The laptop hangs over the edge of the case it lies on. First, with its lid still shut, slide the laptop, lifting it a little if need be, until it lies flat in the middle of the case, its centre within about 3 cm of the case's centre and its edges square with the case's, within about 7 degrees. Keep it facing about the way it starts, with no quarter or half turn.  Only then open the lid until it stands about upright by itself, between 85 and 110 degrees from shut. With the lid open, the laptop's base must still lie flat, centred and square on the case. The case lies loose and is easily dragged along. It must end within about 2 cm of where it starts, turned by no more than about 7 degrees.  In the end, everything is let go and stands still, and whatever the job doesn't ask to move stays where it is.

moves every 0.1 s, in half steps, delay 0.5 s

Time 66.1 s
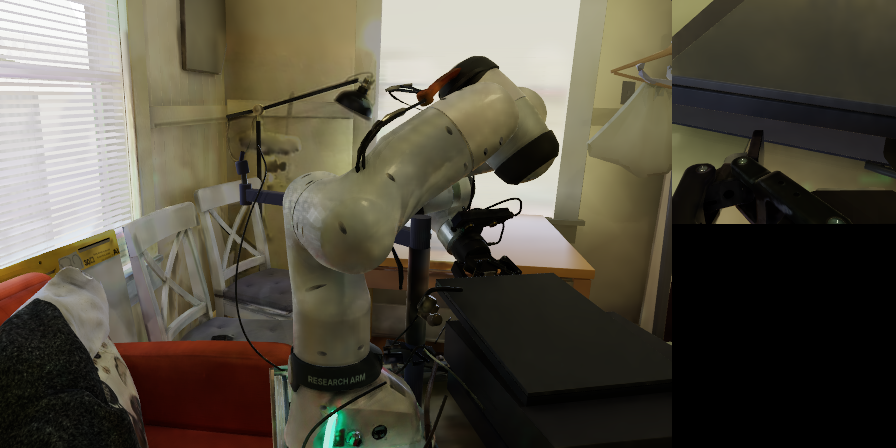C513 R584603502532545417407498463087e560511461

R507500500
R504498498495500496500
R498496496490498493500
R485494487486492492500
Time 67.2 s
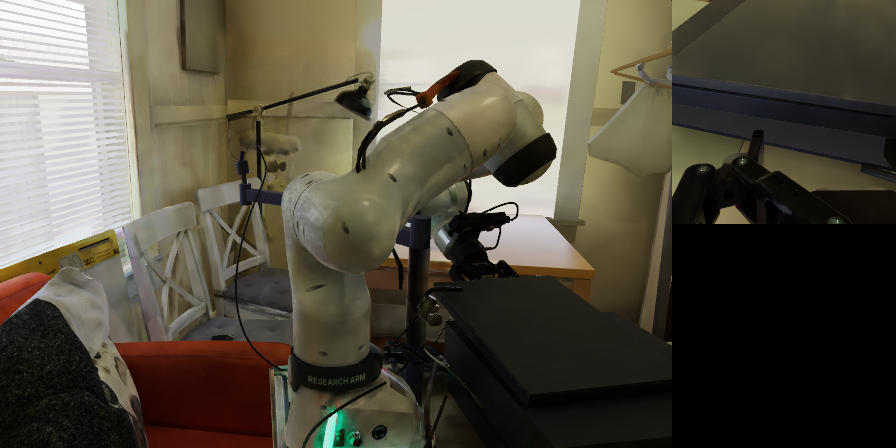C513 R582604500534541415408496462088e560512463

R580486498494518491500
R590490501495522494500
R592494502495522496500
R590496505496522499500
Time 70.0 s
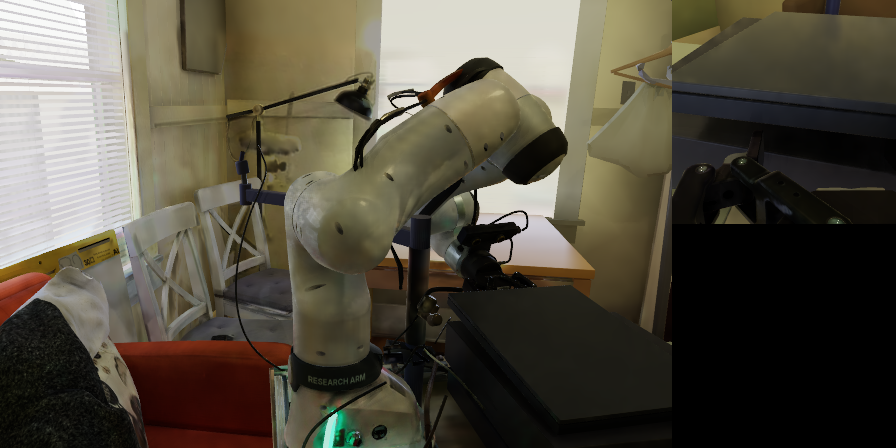C513 R589603485534527410407498464088e562511458

R533498509
R532496511498502499500
R530496509498502499500
R530496509498502499500
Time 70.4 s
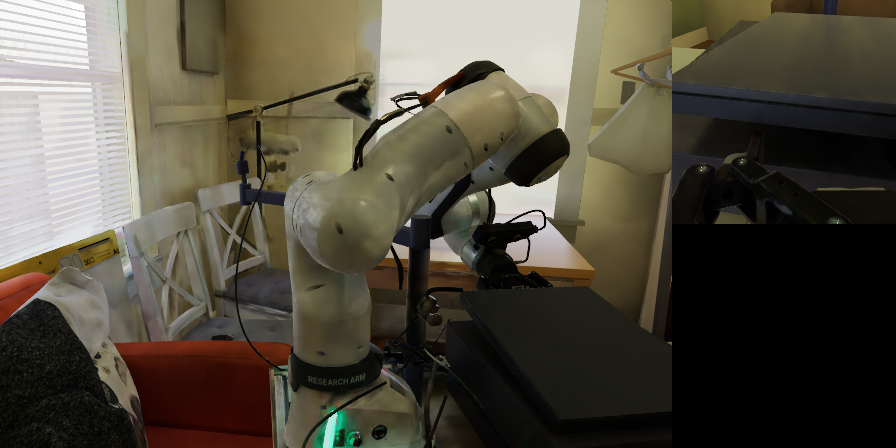C513 R595603484528528408405499470088e562512458

R527496510
R522494511
R516494512
R513494512497496498500
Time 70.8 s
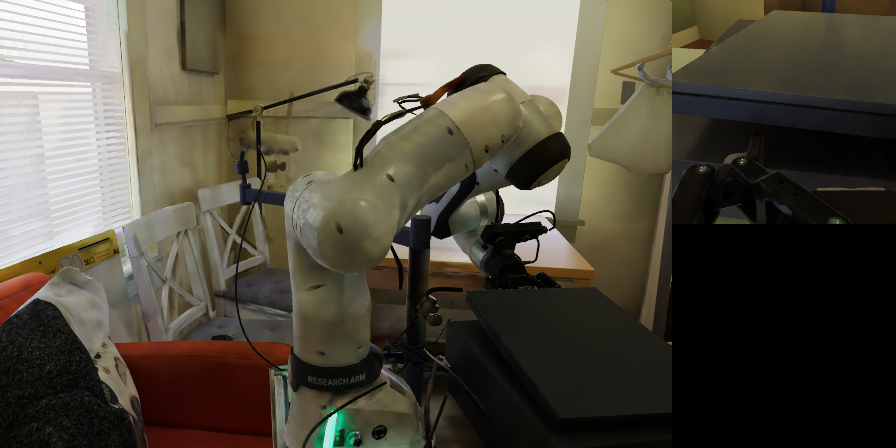C513 R598603484525529408404499474088e563513458

R512492511497496498500
R512492511497496498500
R507494510
R504496508
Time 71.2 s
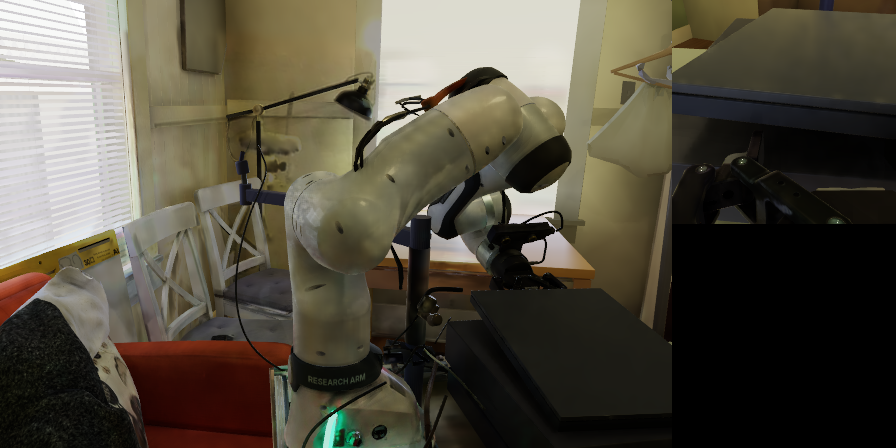C513 R600603484523529407403498476088e563514458

R501498506
R499500504
R498500503
R496500505
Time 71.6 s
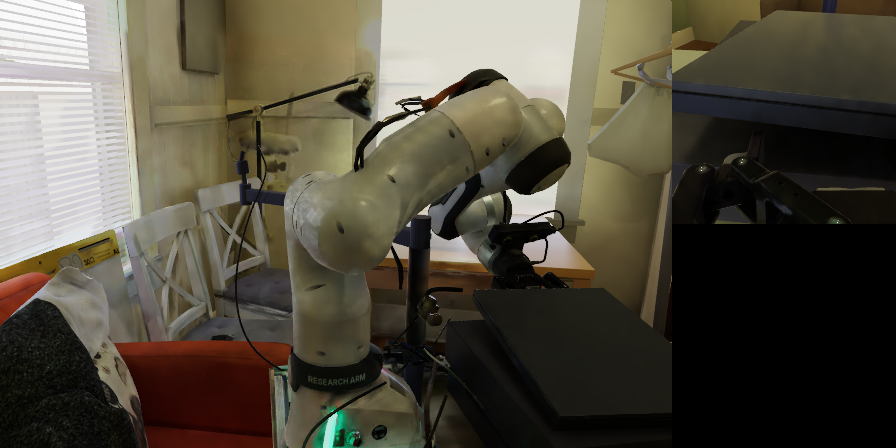C513 R601603484524528407403499475088e563515458

R496500505
R498500503
R498500503
R498500503
R498500503
R498500503
R492500504500498500500
R488500503500496500500
R477500498500492500500
R469502492500490500500
R463504510512490501500
R461504531523492502500
R466512530532496503500
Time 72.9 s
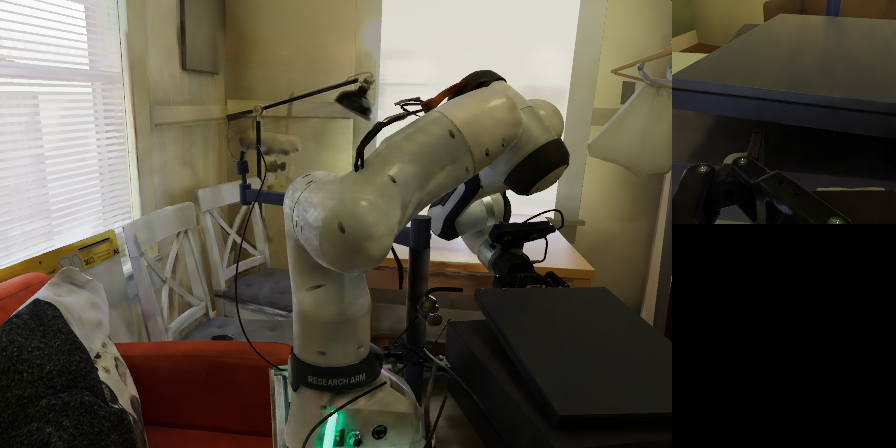C513 R601602485525527407403499474087e563515459

R473520520538498502500
R500500500500500500500
R500500500500500500500
R503484490494500498500
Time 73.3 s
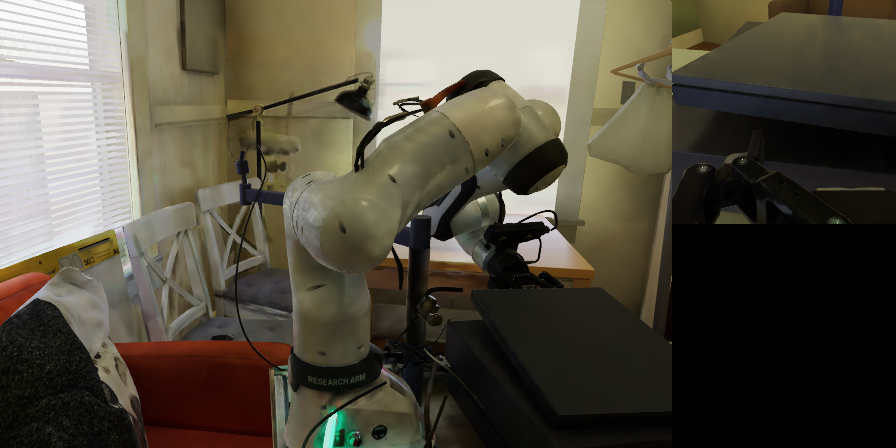C513 R599603487527528408404498471087e563515459

R503482490
R503486490
R503490490
R503490490
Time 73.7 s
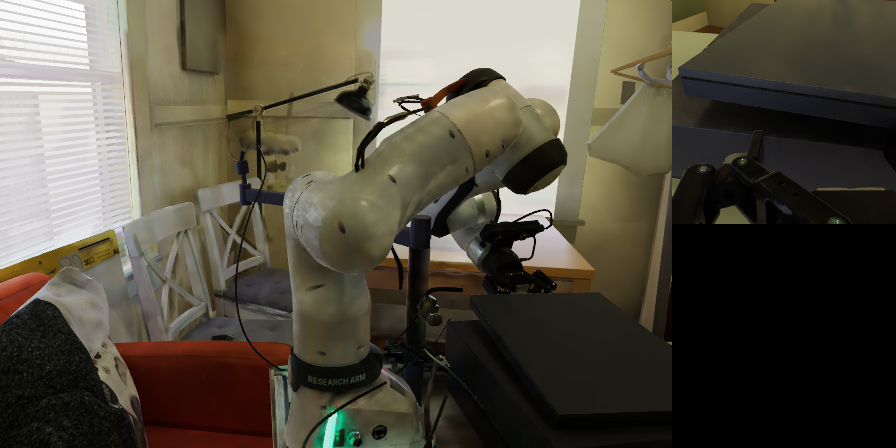C513 R598605490529533410405498469087e563514459

R503490490
R501492491504500501500
R501494491509500501500
R500498493515500503500
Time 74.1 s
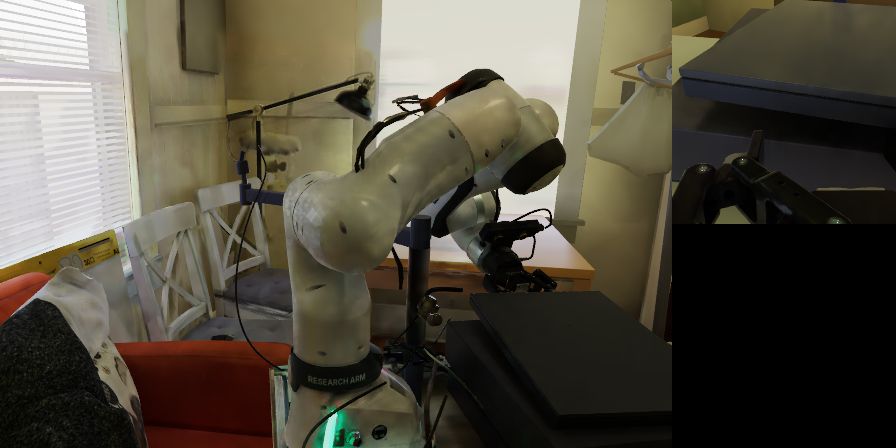C513 R598604490529531410405498469087e562514460

R499504494519500504500
R498514496524500505500
R495520496526500504500
R490524500526500504500
R489526502525500503500
R483520513520500502500
R480516525517500500500
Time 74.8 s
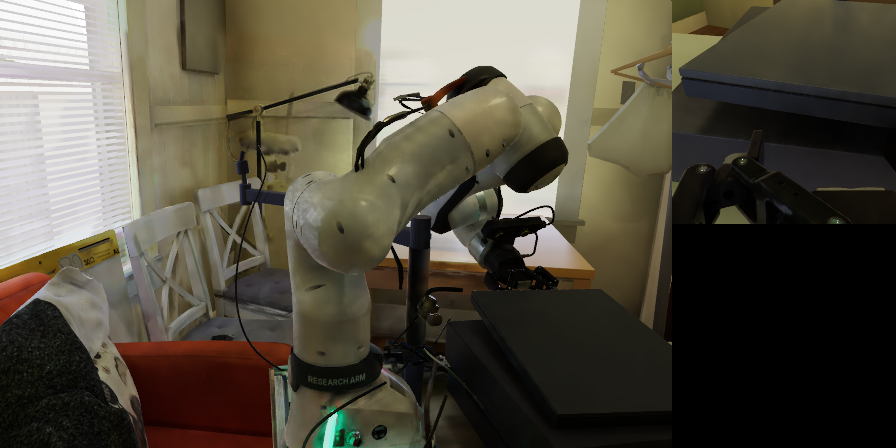C513 R599603490528535410405499470087e563513458

R481488526523508509500
R482464524530516519500
R491456516541526529500
R500460503546532535500
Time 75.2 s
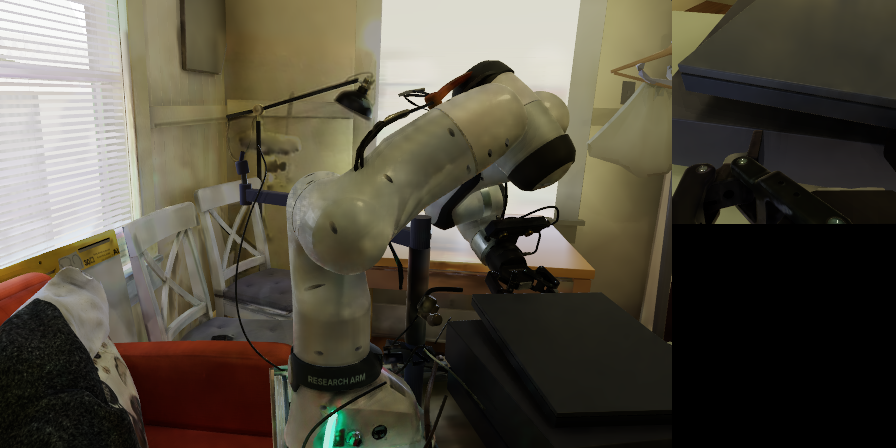C513 R600606491528543414405499469087e564511455

R511474488548534539500
R519490484550536541500
R524504480551536539500
R527510480552536537500
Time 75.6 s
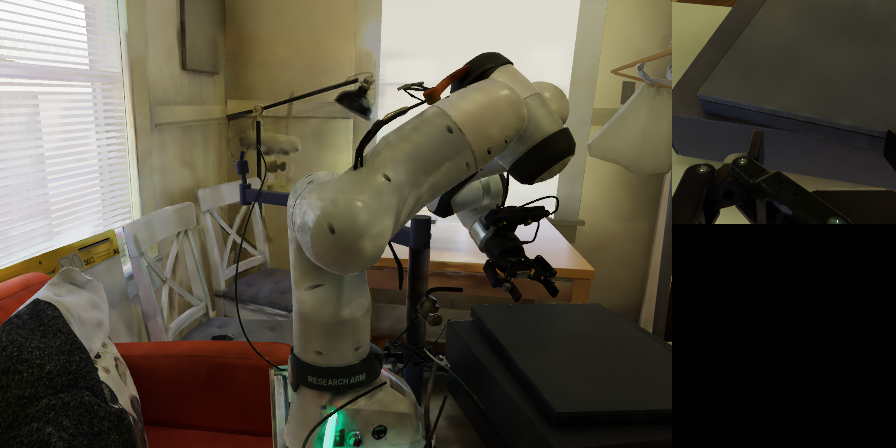C513 R599597495524550417405496470087e563508451

R531516478552536537500
R532518476552536537500
R534524477552536537500
R535530478553538536500
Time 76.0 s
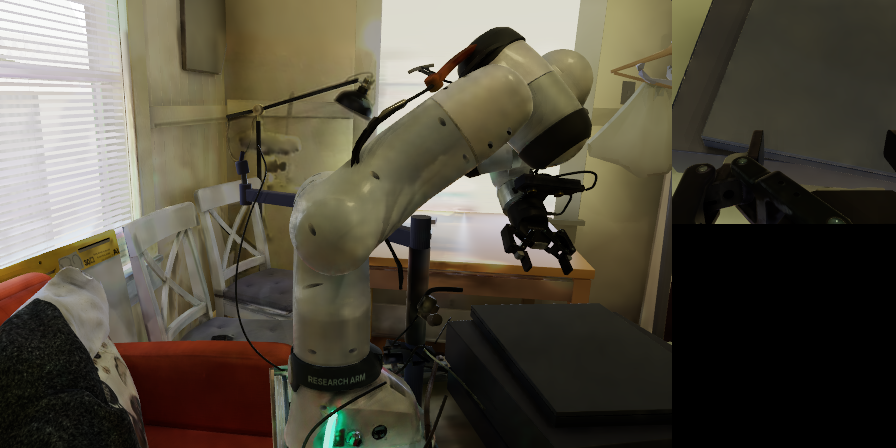C513 R603585490502564423403482482087e564502440

R537538480553538536500
R538544481553540536500
R540550479552542537500
R540550479552542537500
